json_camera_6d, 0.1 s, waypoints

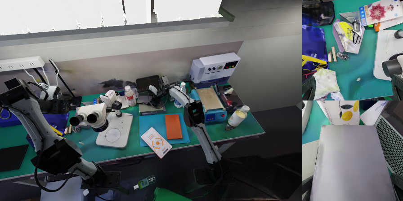R -11 -7 1041, -74 37 56, 16 -71 68, 96. L -459 40 678, -2 16 99, 100 -3 2, 98. Camera 862, -2 -62 -78
{"right": {"position": [-0.011, -0.007, 1.041], "rotation": [-0.652, -0.597, -0.468, 0.162, -0.713, 0.683], "gripper": 0.096}, "left": {"position": [-0.459, 0.040, 0.678], "rotation": [-0.036, -0.986, 0.160, 0.999, -0.033, 0.023], "gripper": 0.098}}

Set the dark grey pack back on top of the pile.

{"right": {"position": [-0.012, -0.010, 1.039], "rotation": [-0.650, -0.588, -0.482, 0.153, -0.722, 0.675], "gripper": 0.080}, "left": {"position": [-0.459, 0.040, 0.677], "rotation": [-0.036, -0.986, 0.160, 0.999, -0.033, 0.022], "gripper": 0.098}}
